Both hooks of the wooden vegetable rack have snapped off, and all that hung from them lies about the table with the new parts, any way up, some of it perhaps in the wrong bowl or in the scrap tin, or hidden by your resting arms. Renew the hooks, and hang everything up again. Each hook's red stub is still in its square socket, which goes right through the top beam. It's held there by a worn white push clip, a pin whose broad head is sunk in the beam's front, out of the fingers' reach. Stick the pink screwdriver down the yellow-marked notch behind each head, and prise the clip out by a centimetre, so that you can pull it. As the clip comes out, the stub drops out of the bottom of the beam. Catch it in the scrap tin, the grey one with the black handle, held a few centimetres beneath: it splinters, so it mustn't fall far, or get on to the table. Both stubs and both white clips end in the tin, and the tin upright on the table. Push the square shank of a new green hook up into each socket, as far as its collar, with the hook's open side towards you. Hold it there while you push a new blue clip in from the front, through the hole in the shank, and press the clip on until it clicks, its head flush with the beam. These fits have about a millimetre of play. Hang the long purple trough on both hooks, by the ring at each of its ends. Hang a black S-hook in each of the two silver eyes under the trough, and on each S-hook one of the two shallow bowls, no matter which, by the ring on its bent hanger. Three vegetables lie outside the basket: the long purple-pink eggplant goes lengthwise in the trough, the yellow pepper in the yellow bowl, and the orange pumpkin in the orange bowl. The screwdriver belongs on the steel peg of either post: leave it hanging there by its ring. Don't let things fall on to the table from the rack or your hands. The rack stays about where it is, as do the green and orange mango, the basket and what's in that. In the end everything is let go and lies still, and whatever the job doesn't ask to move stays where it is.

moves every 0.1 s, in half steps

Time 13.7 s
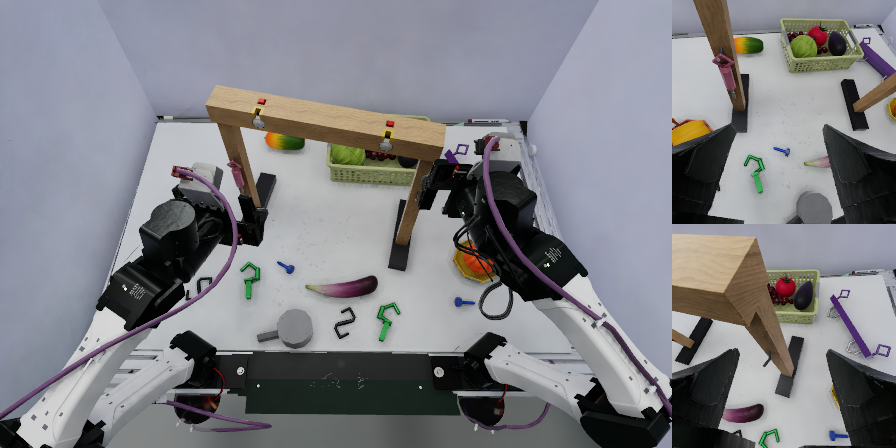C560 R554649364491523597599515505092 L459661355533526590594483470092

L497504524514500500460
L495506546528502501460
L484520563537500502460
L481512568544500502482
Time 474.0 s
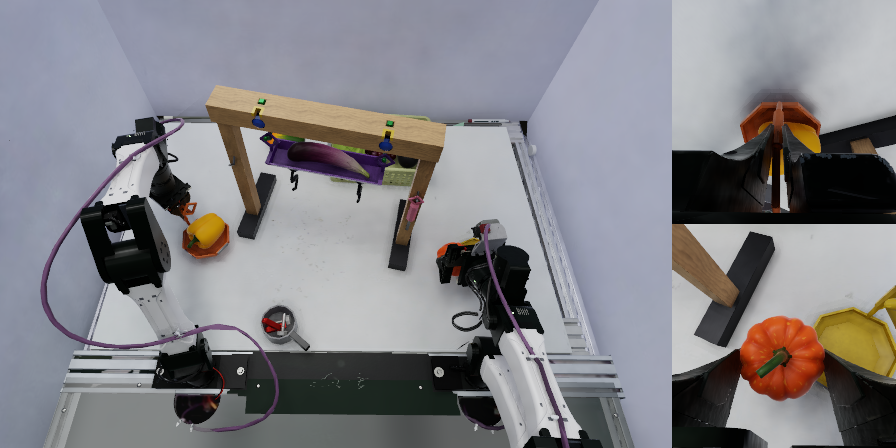C560 R572717357477545586597514519081 L406716384485598511558500581011

R441488496494476501490 L499488476502474501491
R452482498501474498490 L499490471500470500491
R463480498509474494490 L499488468500468500491
R441470503515472498490 L498488466500466500491
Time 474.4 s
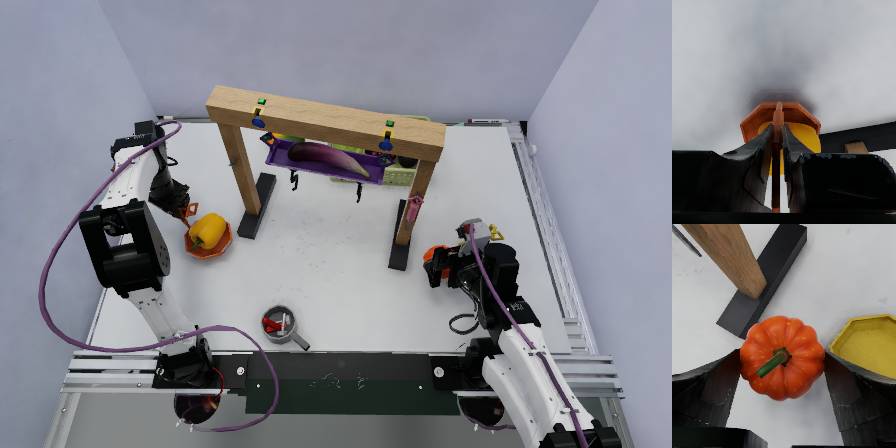C560 R564718356467547582594514530081 L407715381484598509547500588011

R419462508520468503490 L496488465502466501491
R420460514520474506490 L497488470502470501491
R423464513518480509490 L497490470501472503491
R424466512517482511490 L496492472501472503491
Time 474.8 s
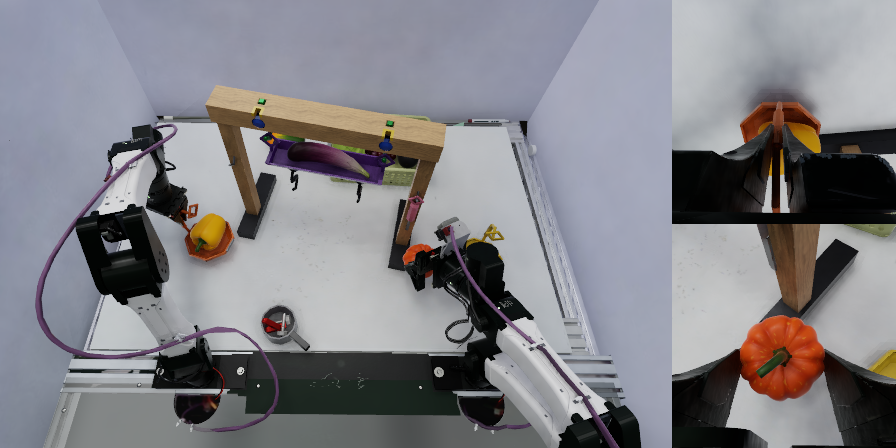C560 R551715355451541577587514547081 L407715378482598507534500594011

R425466507517482511490 L497494470499474502491
R422474501514478508490 L497494467499472502491
R422480493513474506490 L495492466501470503491
R432482492513476506490 L497494467501474503491
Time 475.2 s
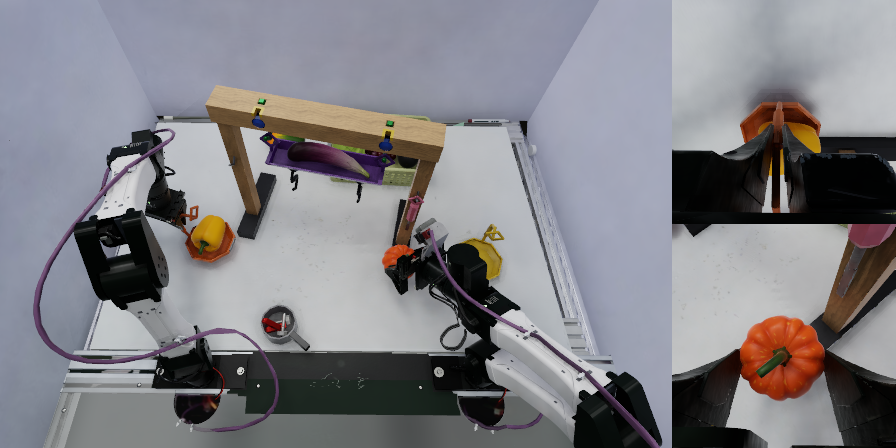C560 R538714353439538570579514560081 L407715374481598504522500598011

R434490489513472499490 L496494465501470503491
R436496486513468494490 L496494465501468503491
R436496479514464490490 L498496461499464502491
R437496477515462488490 L498498461499460502491
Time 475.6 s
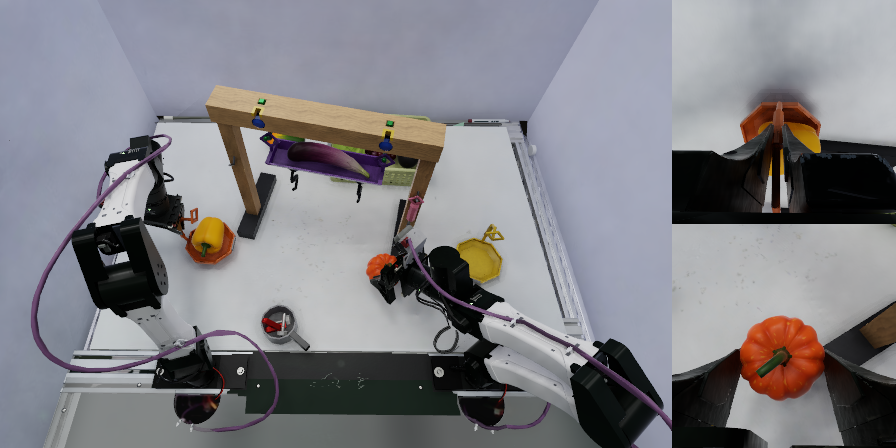C560 R529719348431541560569511572081 L407714370480598502508500600011

R430470475519462493490 L500498462499460502491
R420448473520464498490 L500498462499462502491
R432440481520472503490 L499496468499470502491
R429450477516476505490 L499496468499472502491
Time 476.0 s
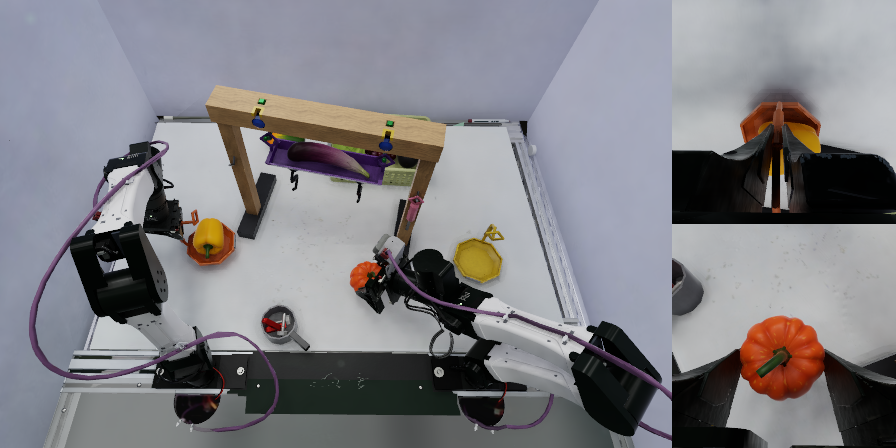C560 R518716342422540549555506583081 L407714367480598499491499600011

R432468474511482505490 L500496469499472502491
R430476473510482504490 L500498469496474502491
R449472487508490505490 L501498465496470502491
R470464510509500508490 L502496463496466502491
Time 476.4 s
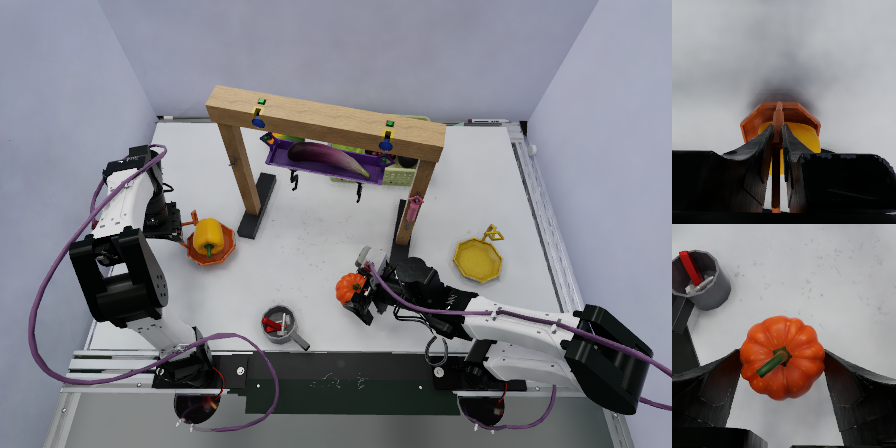C560 R511717336418541540546504589081 L408714364480598497479499598011

R484460518509504508490 L502500459496464502491
R487464518509504508490 L503498457498462503491
R487468513507502507490 L501506461498462503491
R488470511506502509490 L500510462500464504491
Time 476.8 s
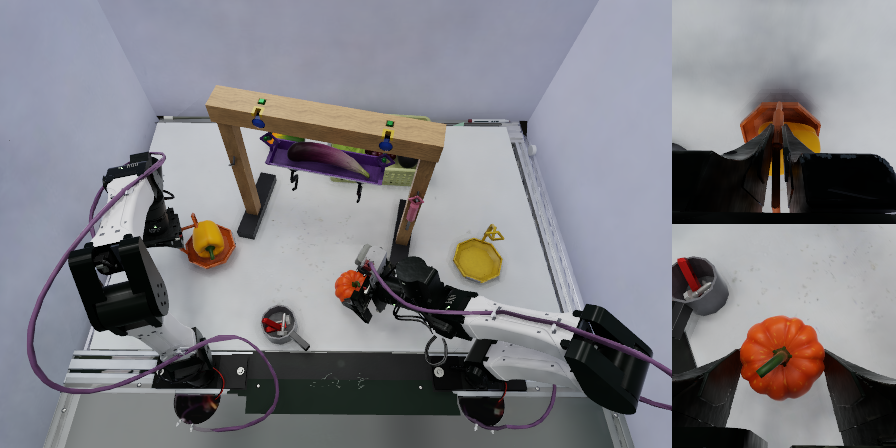C560 R510716337419540542547503588081 L409715360480598494463498593011

R486470510505500508490 L498520473498474503491
R488472511506500506490 L497526482499482502491
R489474510504500505490 L495526492501490503491
R489474510504500505490 L495524497501494503491
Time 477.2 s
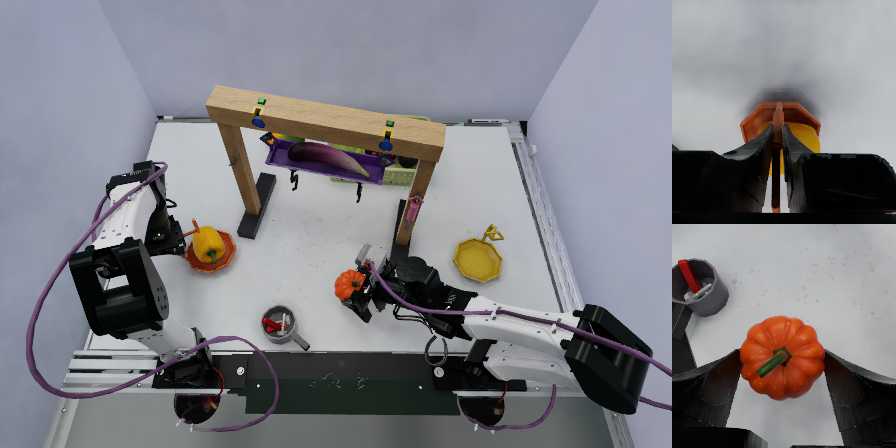C560 R510716337418540542547503588081 L409718357480598491455499589011

R489474510504500505490 L494516499
R489474510504500505490 L495514497
R489474510504500505490 L494518494
R490478508504500505490 L497522489497500501491
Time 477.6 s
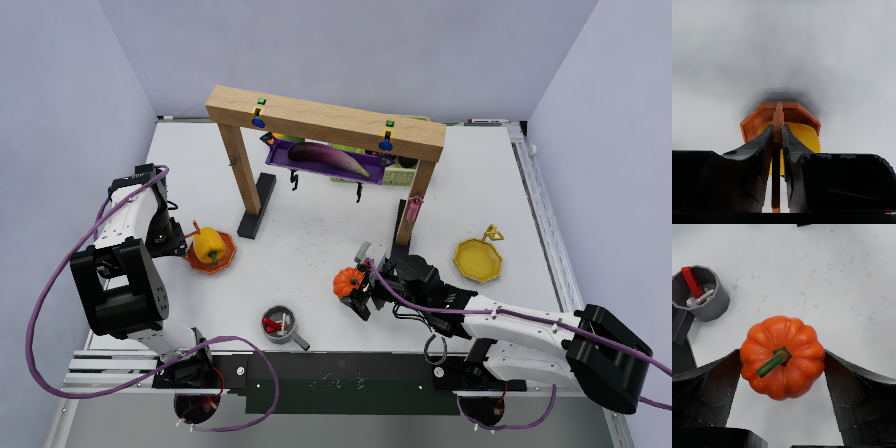C560 R509713338418538543547503588081 L409720357480598491454499589011

R495488504 L497520489
L495512492
L496510495
L496510495
L496510495
L496510495
L496510495
L496510495
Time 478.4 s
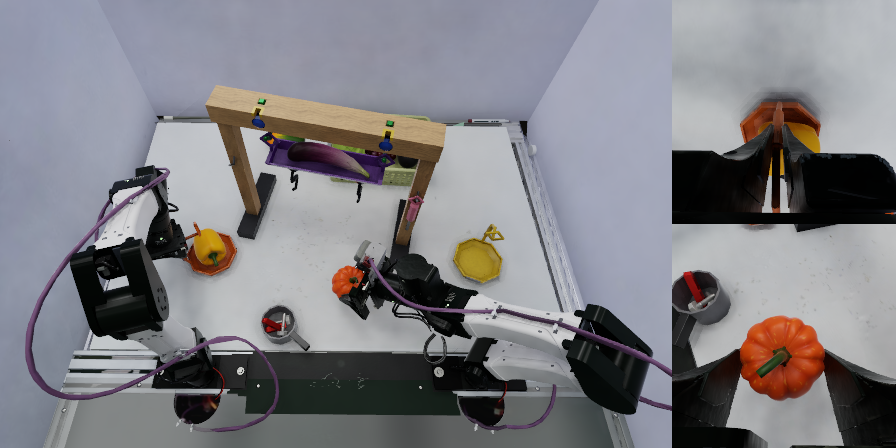C560 R509713338418537543547503588081 L409720356480598491454499589011

L496510495
L496510495
L497510493
L497510493494500501491
L497510493494500501491
L497510493494500501491
L497510493494502501491
L497510493494502501491
L497510493494502501491
L497510493494500501491
L497510493494500501491
L497510493494500501491
L497510493494502501491
L497510493494502501491
L497510493494500501540
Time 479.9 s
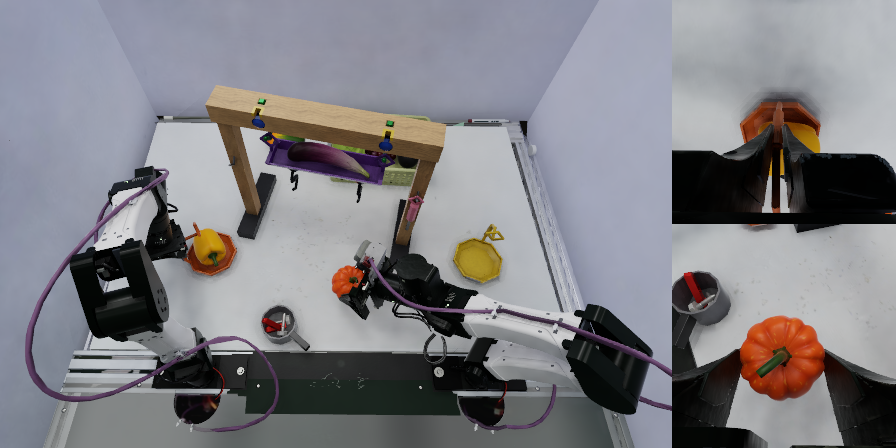C560 R509712338418537543547503588081 L409721356480598492454498589013

L497510493494500501540
L499508494494500501540
L499500497496502500533
L500496500497502501529
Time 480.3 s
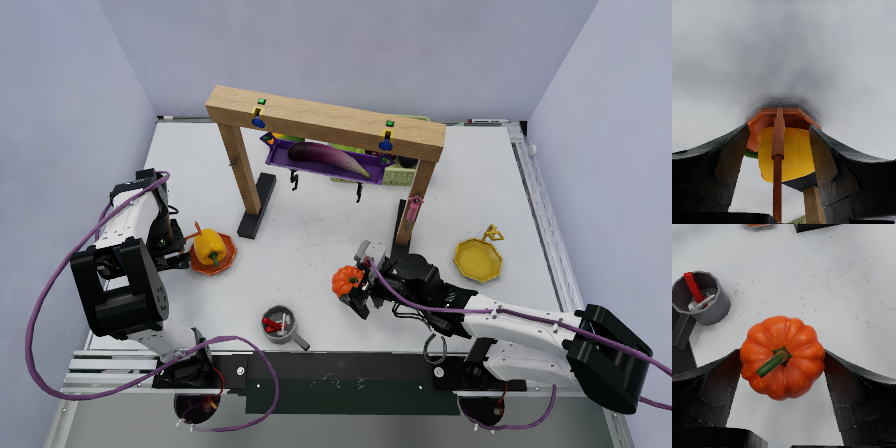C560 R509712338418537543547503588081 L408722356480597491453499588071

L501496498497502501518
L501496498
L501496498
L503496499
L503496499
L511462502
L521428504499502497500
L520416513503506502500
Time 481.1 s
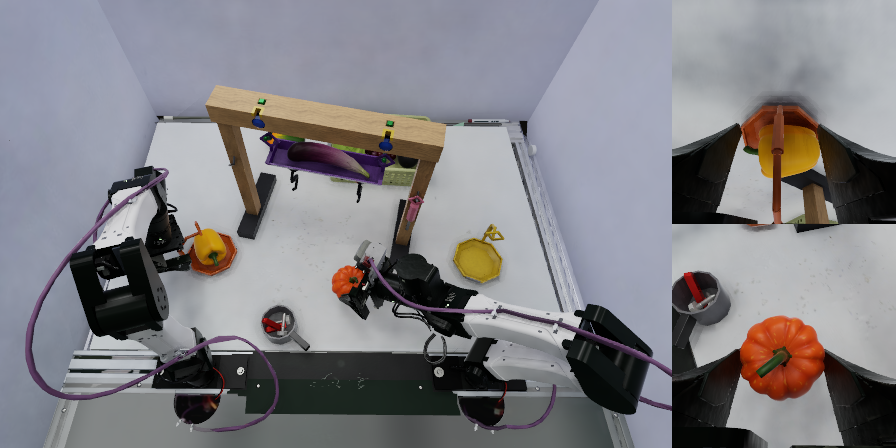C560 R509712338418537543547503588081 L408719357479597491453498588080

L518418521507508507500
L521436523511520516500
L521446530513528525500
L524450536519536531500
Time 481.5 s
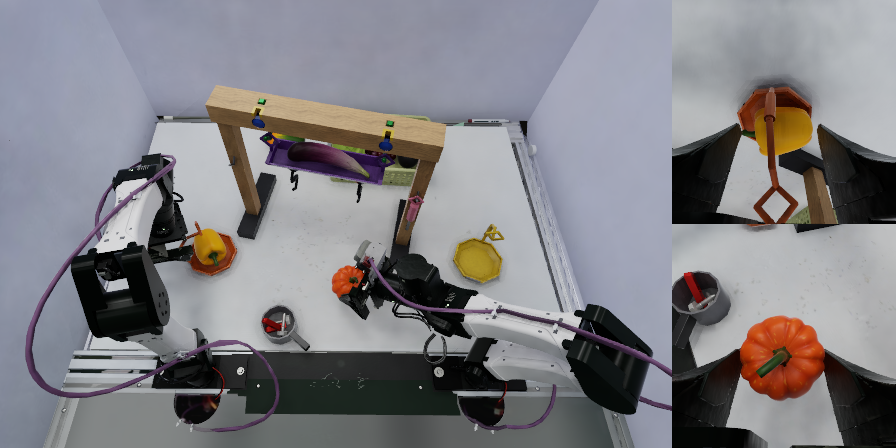C560 R509712338418537543547503588081 L411713360472596496462493592080

L526450542522538533500
L524454541524542534500
L526462533521542534500
L527470524516544534500
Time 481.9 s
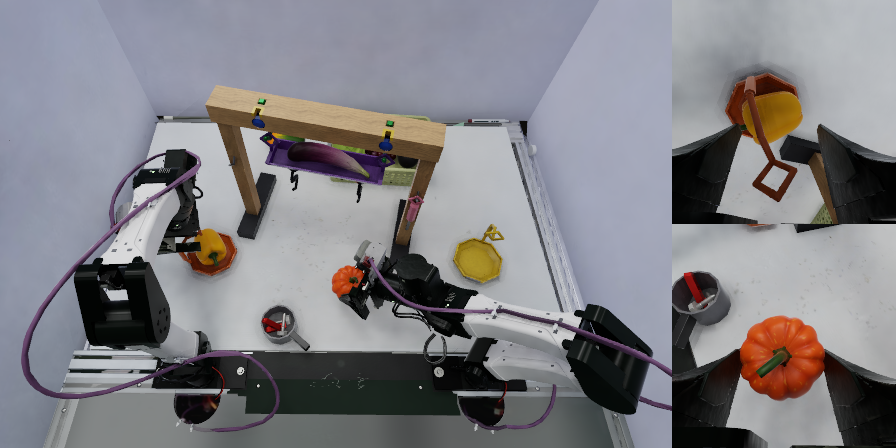C560 R509712338418537543547503588081 L416709365459591512482480596080

L529472521515544536500
L528472520515544536500
L526472519517544537500
L522476518516544538500
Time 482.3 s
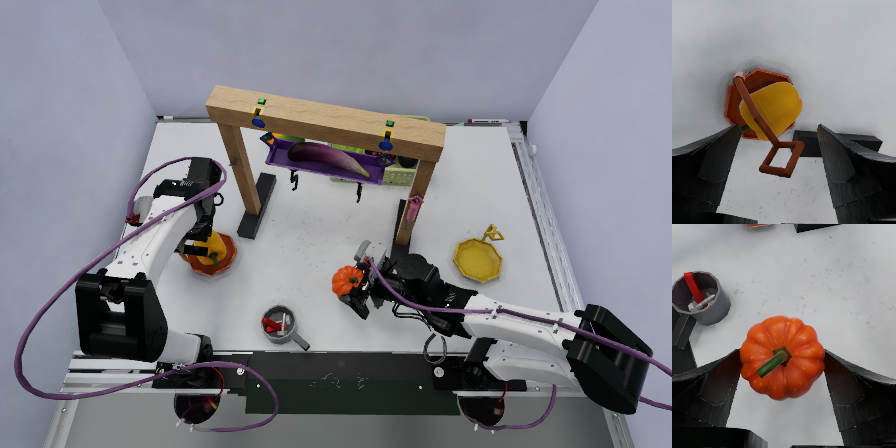C560 R509712338418537543547503588081 L421709366450583525506474596080

L519478519516544538500
L513484517515544540500
L508488517515544540500
L503494514515544540500
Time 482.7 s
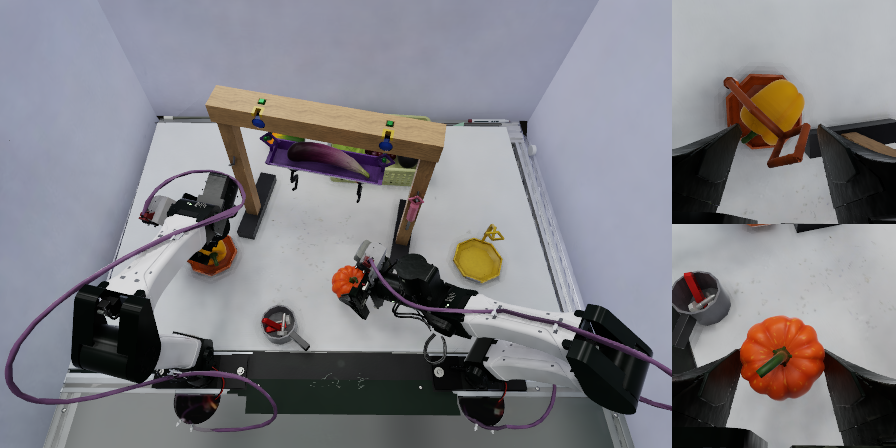C560 R509712338418537543547503588081 L423711365444573539531474592080

L500494514515544540500
L502494515515546540500
L504490517515546540500
L510482518516546538500
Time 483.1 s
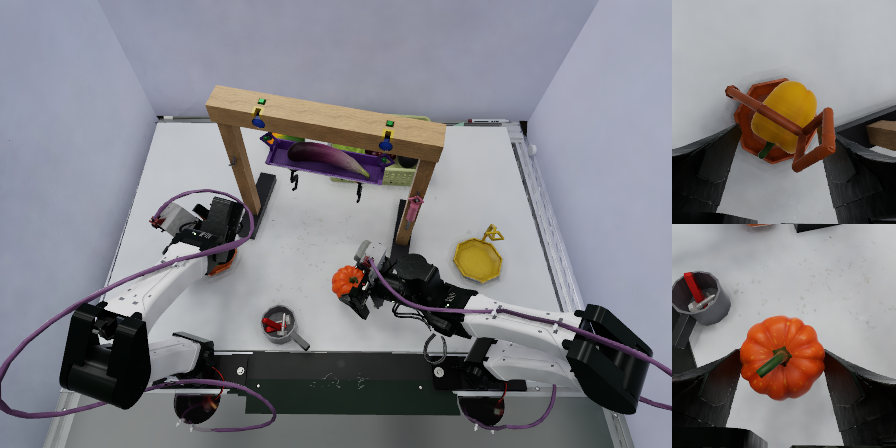C560 R509712338418537543547503588081 L422716363442563553553480582080

L513474520517546537500
L517470518518546535500
L519468514518546535500
L522472507517544537500
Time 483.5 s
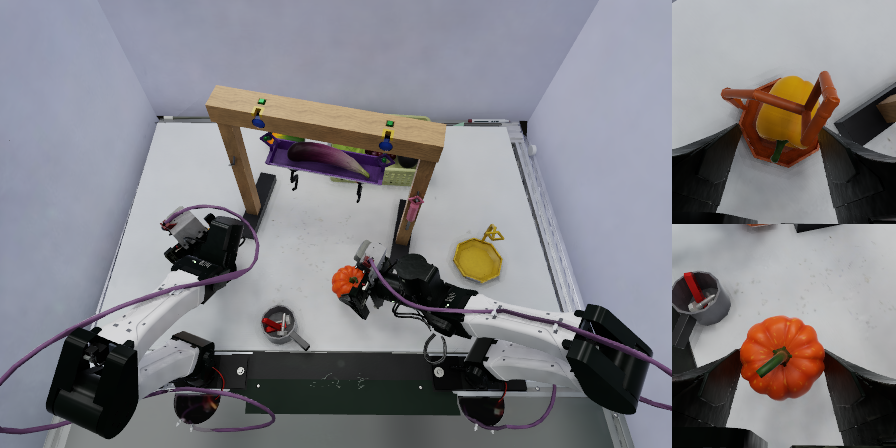C560 R509712338418537543547503588081 L424718361447552567572487568080

L522474502516542538500
L525480497516540538500
L525482494515538536500
L521478501514528527500
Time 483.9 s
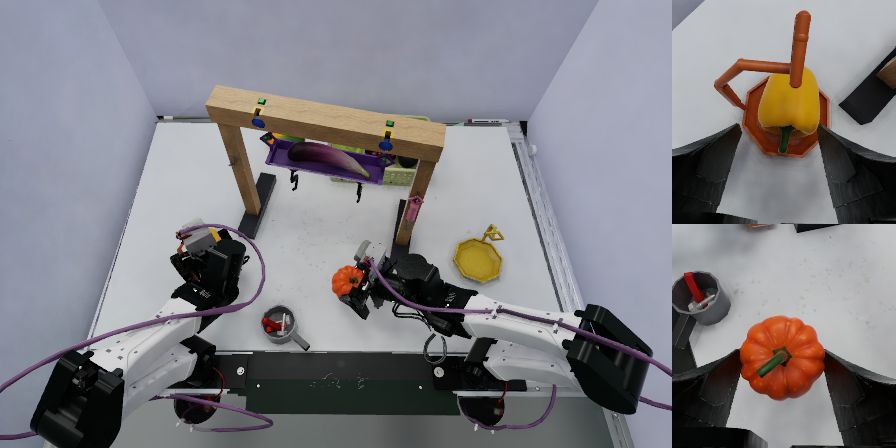C560 R509712338418537543547503588081 L426720358454541579586498551080

L517478511512522519500
L517476522513518513500
L514486523512514507500
L511490521508510505500
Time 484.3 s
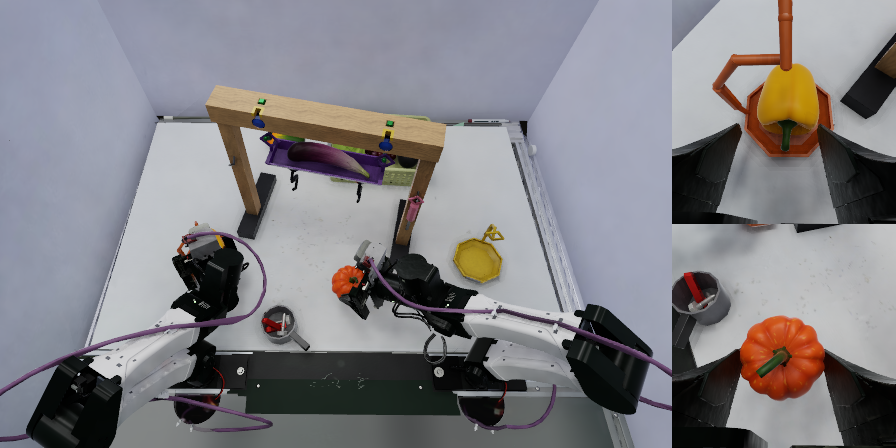C560 R509712338418537543547503588081 L426720358456535583589504546080

L508490524506508501500
L510492525506508499500
L507496523504506498500
L511496521505506496500
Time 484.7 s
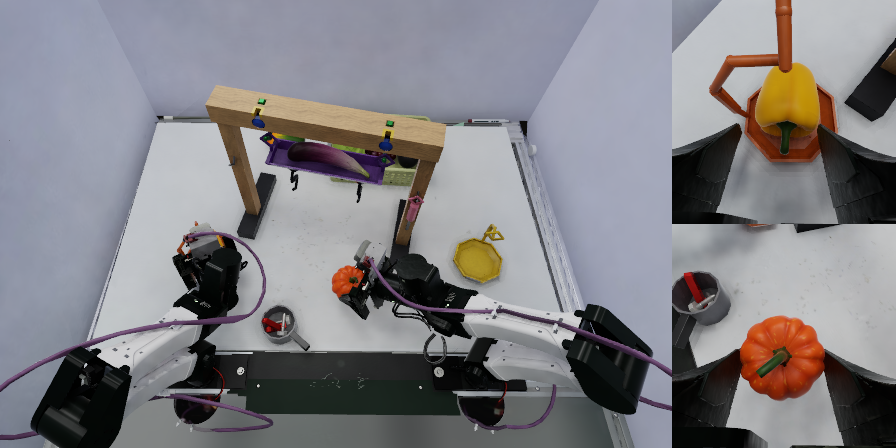C560 R509712338418537543547503588081 L425722359455535583589505546080

L513490520505508496500
L514488516505508496500
L514484516505506496500
L515484514505506496500
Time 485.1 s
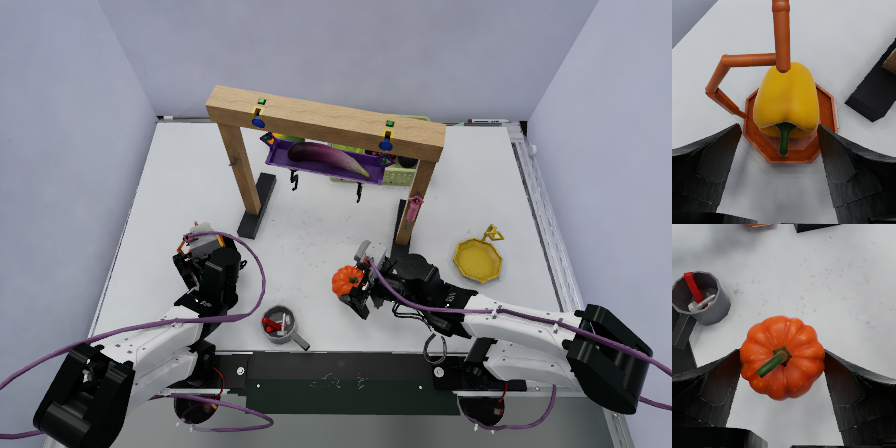C560 R509712338418537543547503588081 L425722359456535583589505545080

L515486514504506498500
L515484514505506496500
L515484514505506496500
L515484514505506496500
L515484514505506496500
L515484514505506496500
L513484513505506496500
L510484514506504499500
L509484513506504499500
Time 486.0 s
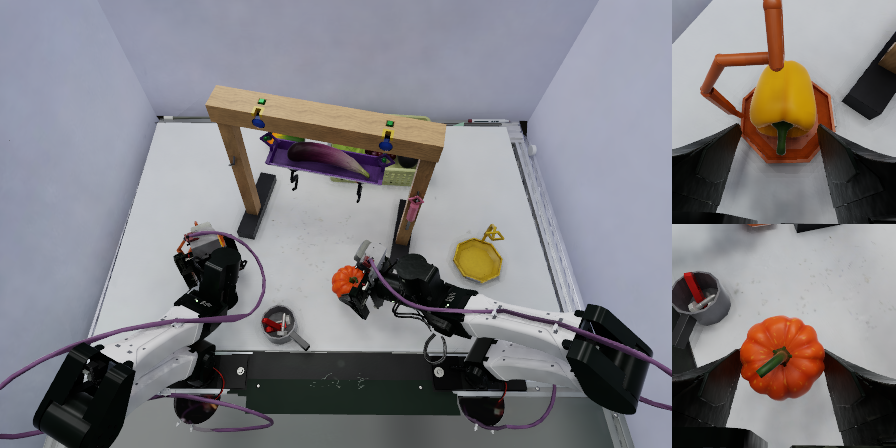C560 R509712338418537543547503588081 L426722360458535583590504544080

L507484511
L508486510
L506486509
L506488509
L506486509
L506488509
L506486509
L506486509
L506488509
L506488509
L506488509
L506488509
L504492517506504499500
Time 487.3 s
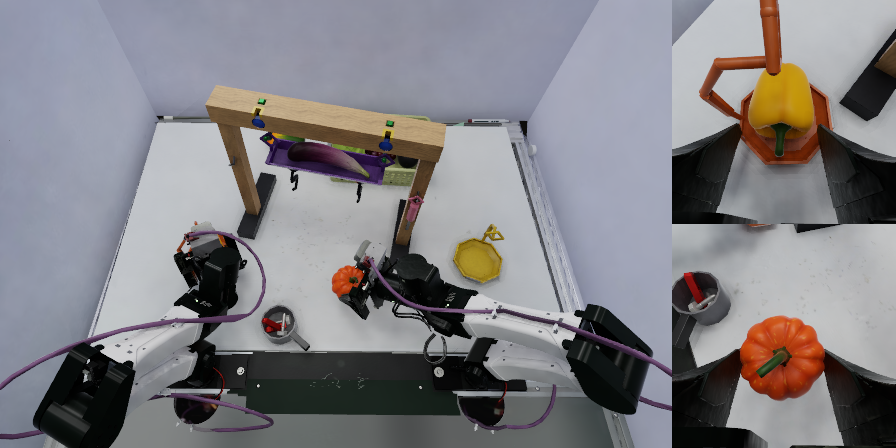C560 R509712338418537543547503588081 L426722360458535584590504543080

L503494525507506497500
L499498528506506499500
L497502527504506498500
L499502521503506499500
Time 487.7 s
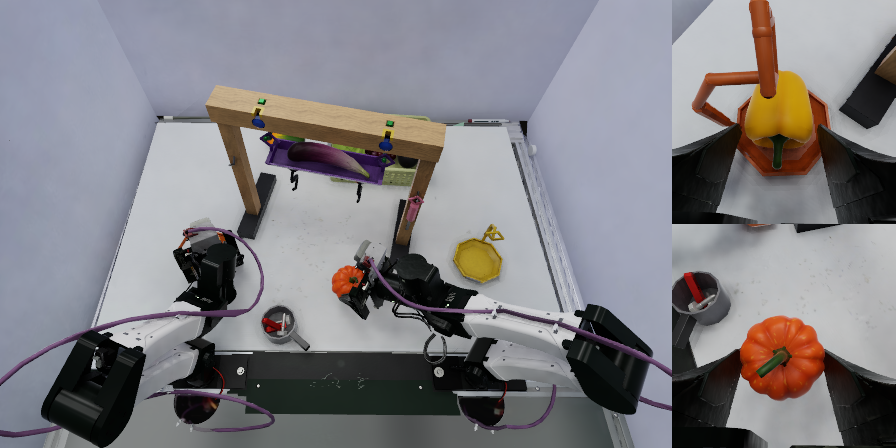C560 R509712338418537543547503588081 L425723363459535584590503543080

L500502514
L501502510
L502500508
L500504507
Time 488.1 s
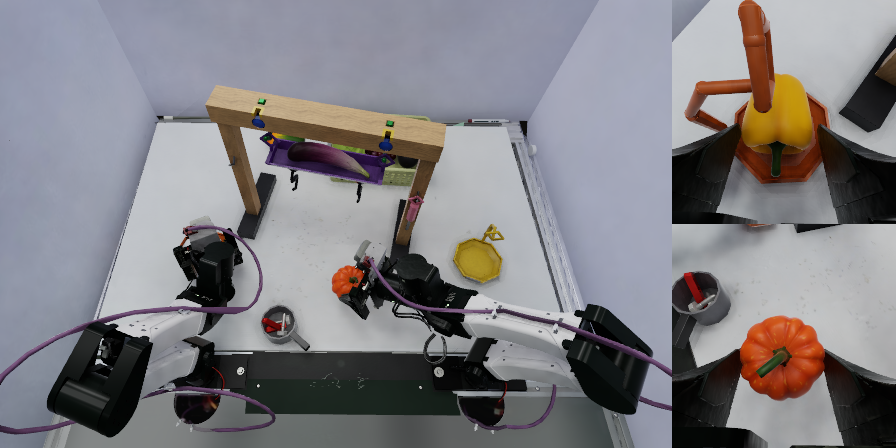C560 R509712338418537543547503588081 L425723365460535585591503541080

L500504507
L499506506
L499504506
L499504506
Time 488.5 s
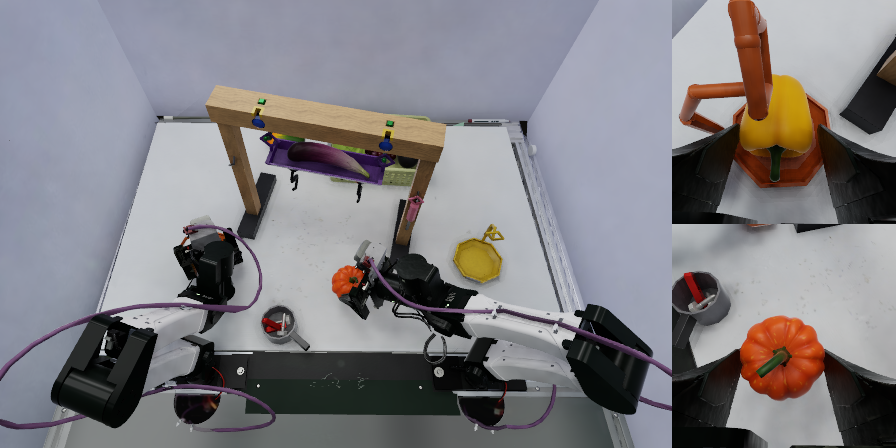C560 R509712338418537543547503588081 L424724366460535585591503541080

L499504506
L499504506
L499504506
L499504506
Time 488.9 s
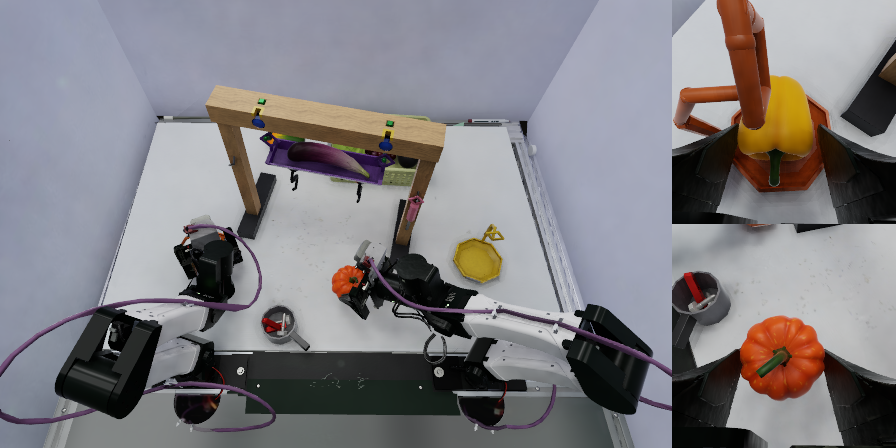C560 R509712338418537543547503588081 L424725366460535585591503541080

L499502506
L497504505
L497506505
L498506503
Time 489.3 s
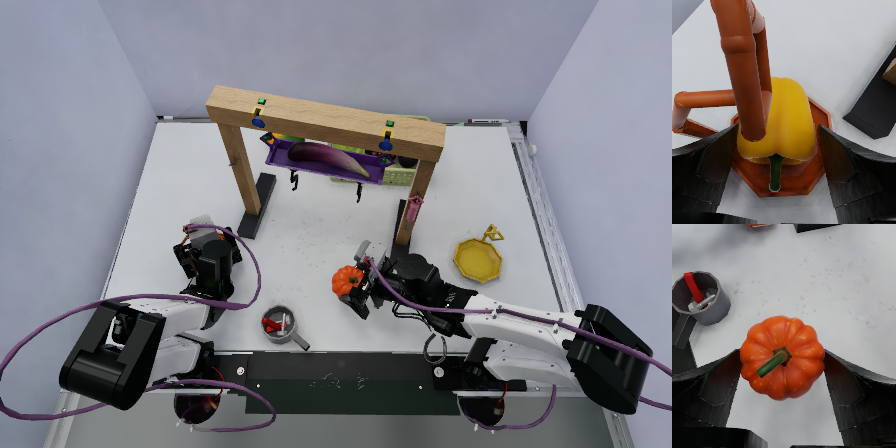C560 R509712338418537543547503588081 L423726367460535585591504541080

hold
hold
hold
hold
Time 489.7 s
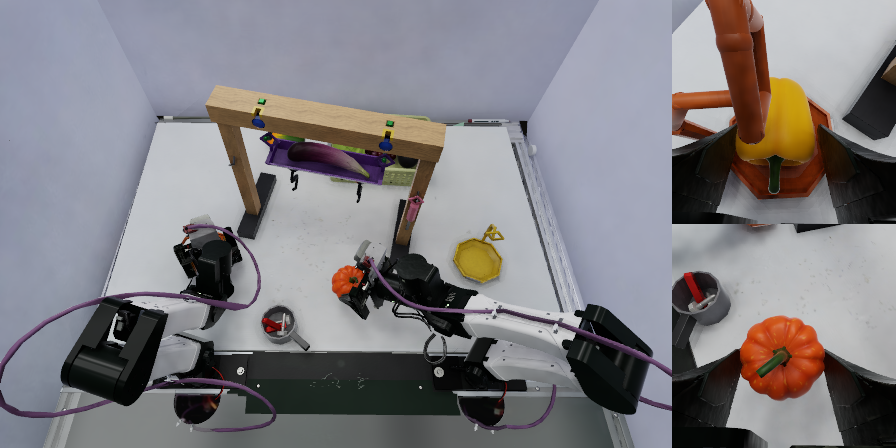C560 R509712338418537543547503588081 L424726367461534585591503541080

hold
hold
hold
hold
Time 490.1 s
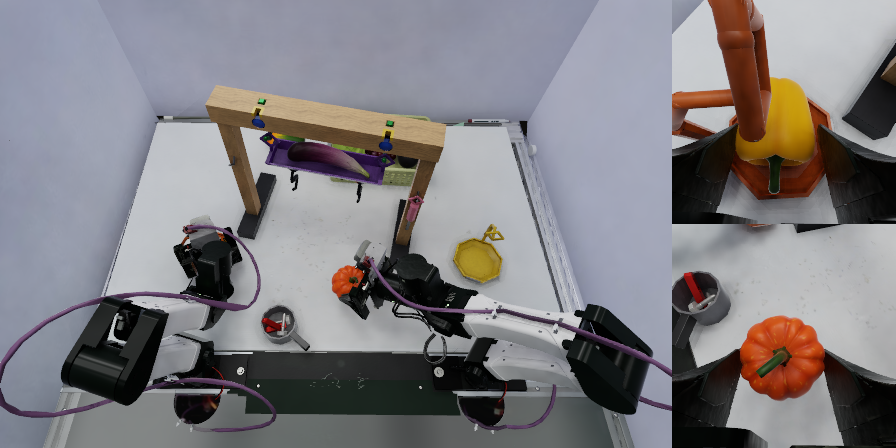C560 R509712338418537543547503588081 L424726367461534586591503541080

hold
hold
hold
L499500497499498502460
L498500499499498502460
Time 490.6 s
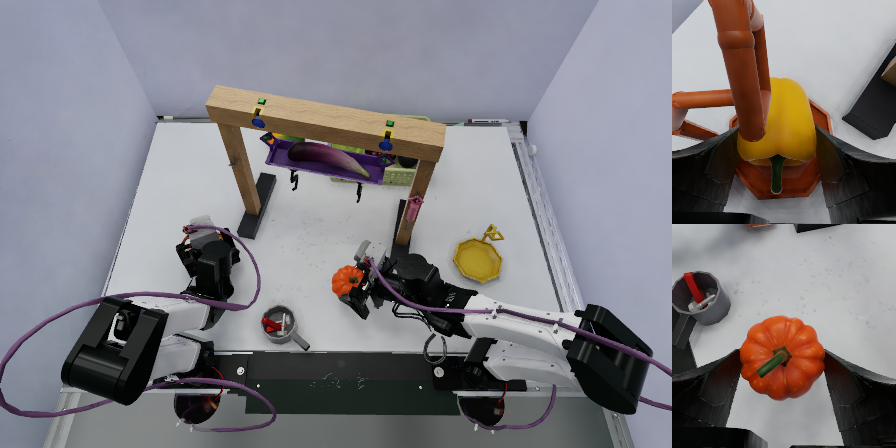C560 R509712338418537543547503588081 L424726367461534586591503541069

L498500499499498502460
L498500499499498502460
L498500499500498500460
L500500500500498500460
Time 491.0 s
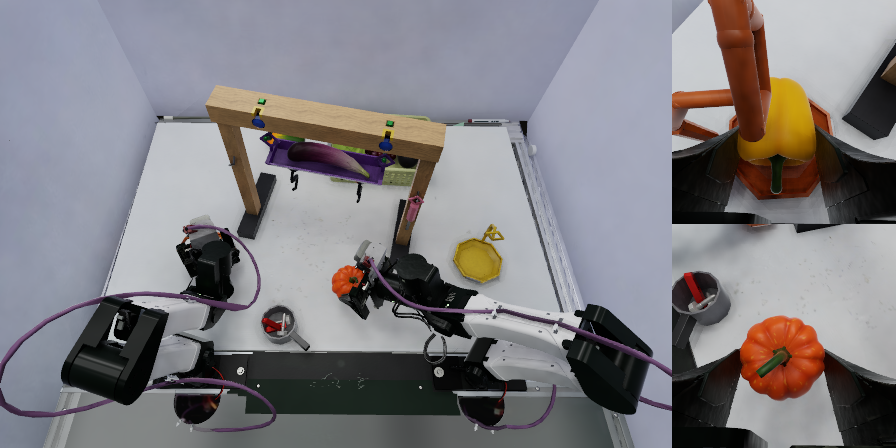C560 R509712338418537543547503588081 L424726367461534585591503541068

L501486503
L501474506500500500490
L501464506
L502458508
L504450512503500499490
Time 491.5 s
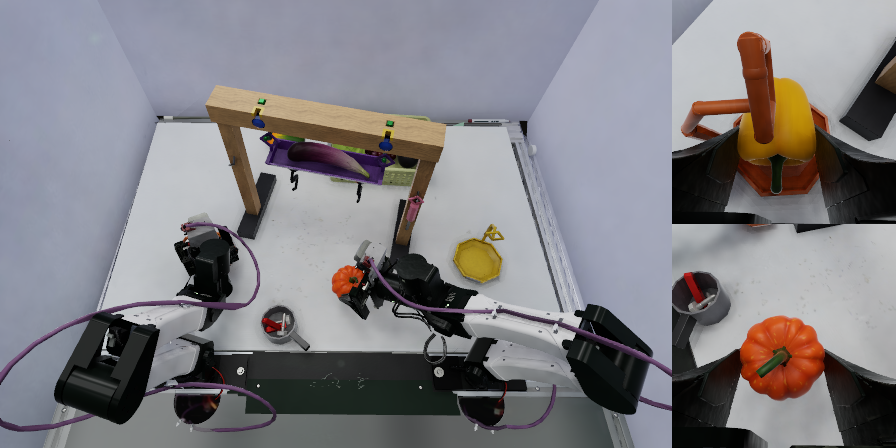C560 R509712338418537543547503588081 L424722367461534586591502541068

L503448511503500499490
L504460509
L502470508
L501490503
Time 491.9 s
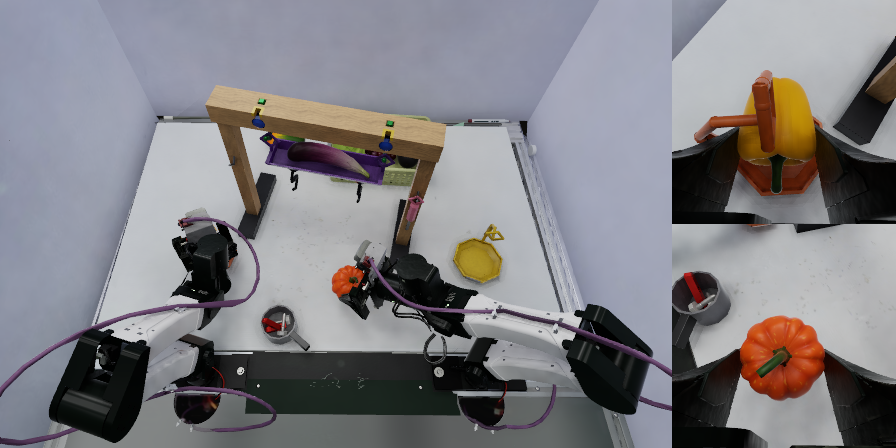C560 R509712338418537543547503588081 L424719368461533586591502541068

L499498502
L499500502500500500490
L500504500497500501490
L500504500
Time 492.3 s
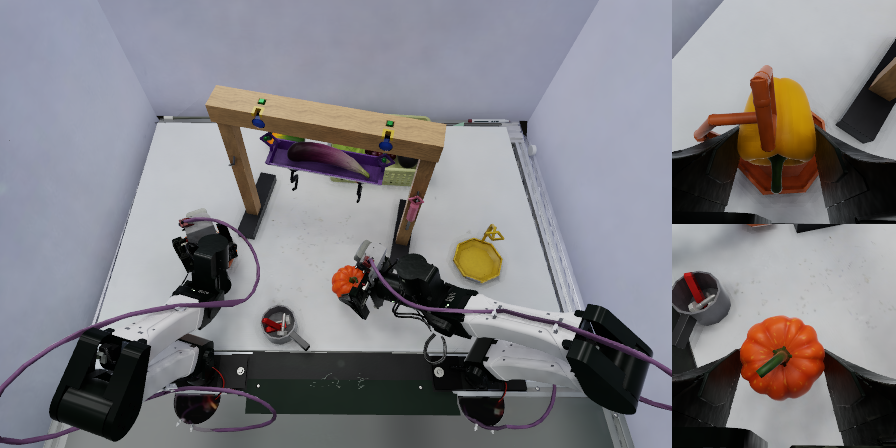C560 R509712338418537543547503588081 L424719367461534585591503541068

hold
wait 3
L501502487499498502490
L503504476496496502490
L506502468
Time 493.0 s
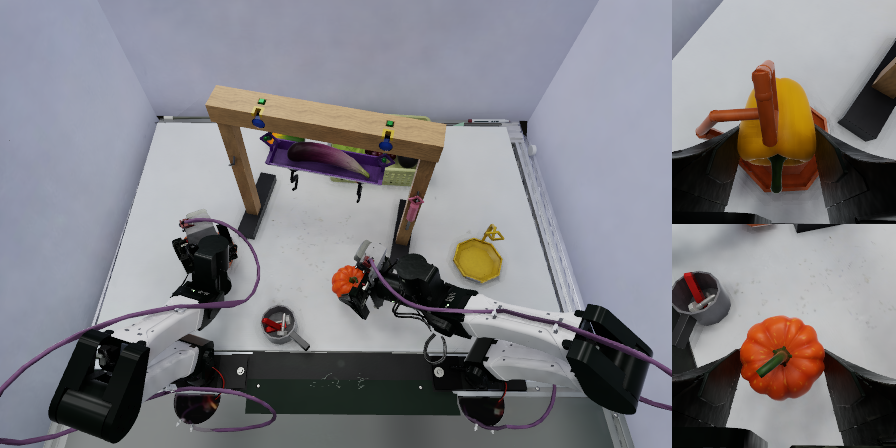C560 R509712338418537543547503588081 L424719366460534585591504541068

L506500464
L508504465496496500490
L507510462494496499490
L517516466489504495490
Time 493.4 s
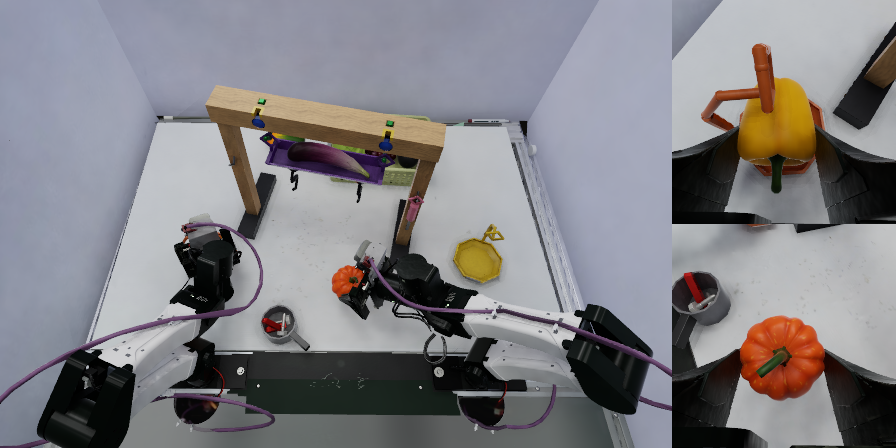C560 R509712338418537543547503588081 L426718363462534586592504539068

L524520470485510490490
L535514475478518482490
L546508479473524476490
L556488483471528470490
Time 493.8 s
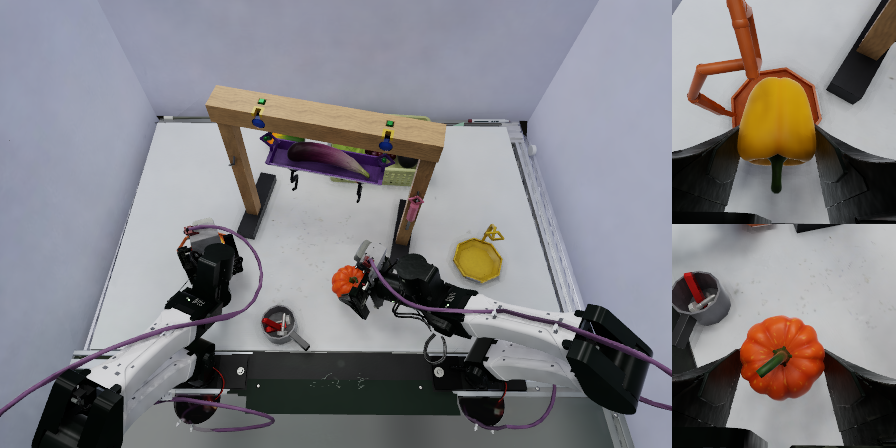C560 R509712338418537543547503588081 L430720359472545585595502531068

L559472485474530467490
L554464477474528467490
L554462470472528466490
L555452466472530466490
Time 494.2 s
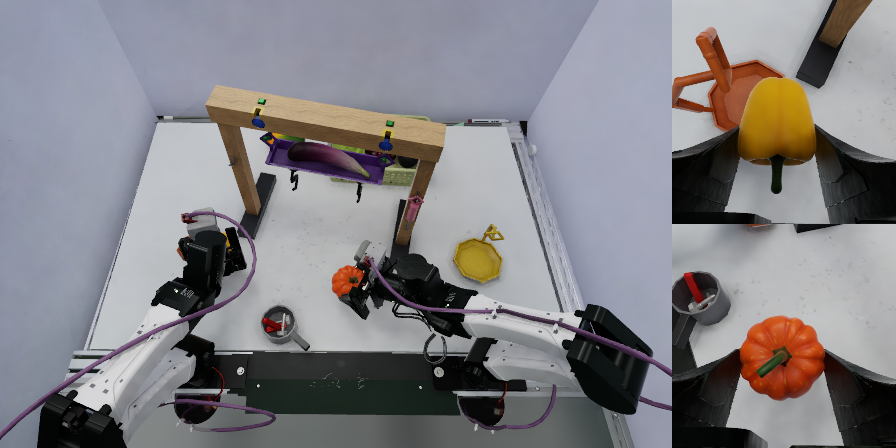C560 R509712338418537543547503588081 L437713358490556582598490519068

L557440465473532464490
L554430475481532467490
L555420485487532468490
L547430489491530473490
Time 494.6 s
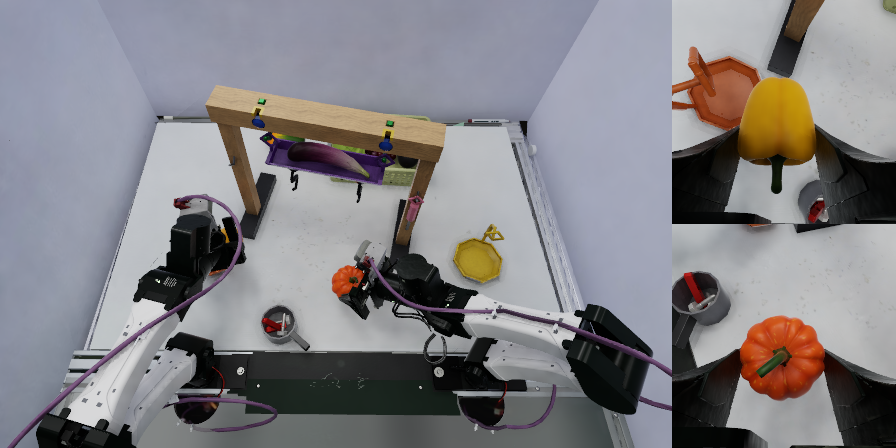C560 R509712338418537543547503588081 L442702356508561579597477508068

R478494510502502501490 L540430508498528480490
R456488517503504502490 L532430525507528485490
R435480525504506505490 L529420540515528488490
R445476520506504506490 L524432534515522491490
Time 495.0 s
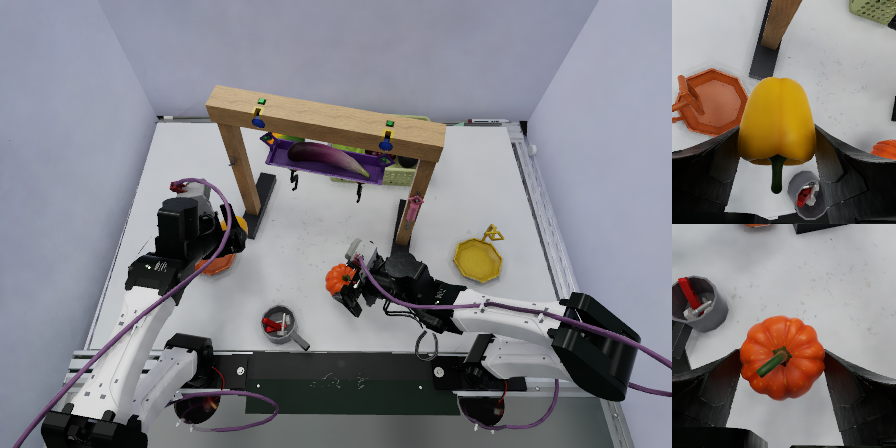C560 R504713340419538544548501588081 L445695360520561577595470499068

R434474522506504509490 L518428539522522495490
R424478523505504508490 L515426545528524496490
R404482525503504507490 L507416556533524497490
R426486517503504507490 L508424547530520497490
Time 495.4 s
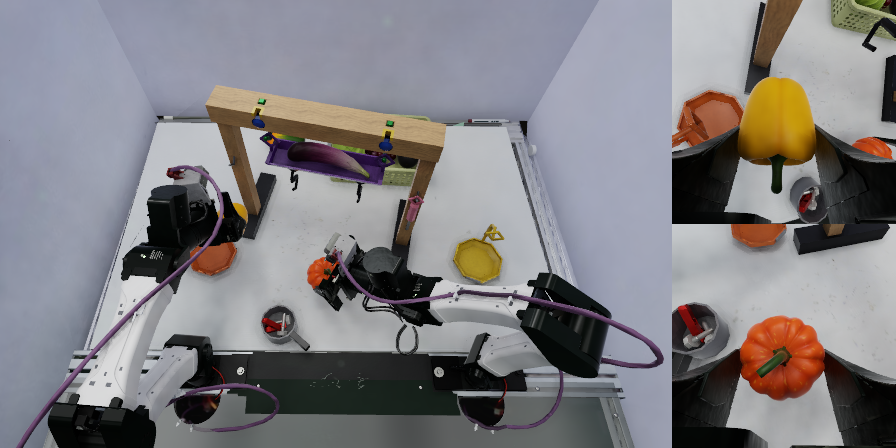C560 R493712343419536545548499588081 L445689365526555579595469491068

R428486516502504508490 L509428534530522497490
R426486517504504509490 L508430521531524500490
R405488520503504507490 L501426517531526500490
R426492513503504507490 L505432515528522501490
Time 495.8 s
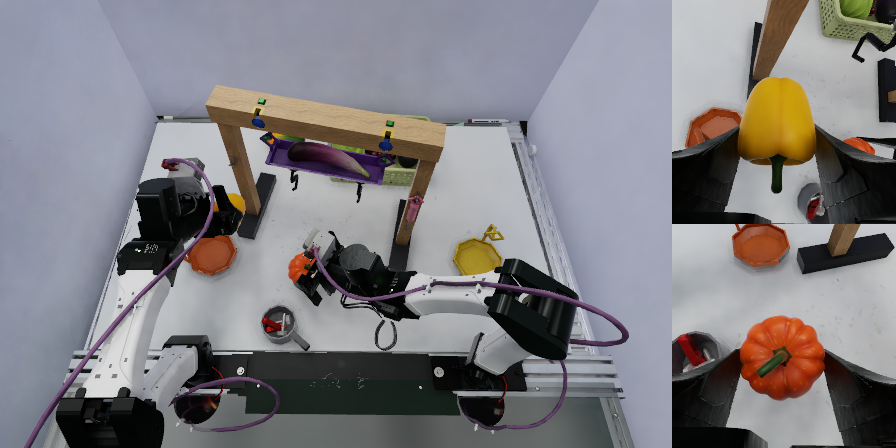C560 R482711346418535547549498587081 L443686368531550581594470482068

R429494512503504507490 L510430504528524501490
R427494515503504507490 L511432493527528503490
R406496519503504507490 L507430485526528504490
R426496513501504506490 L506434487523524505490
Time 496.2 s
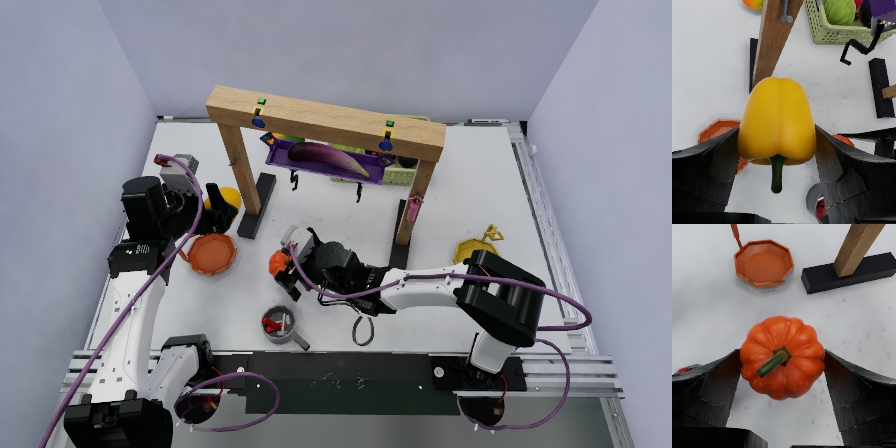C560 R471711349418532548550496587081 L442681368537544582592473473068

R429500508503504507490 L515434476520526506490
R427502511503504507490 L521436466515528507490
R406502514504504509490 L519432458512530510490
R428504509501504506490 L517440466512524507490
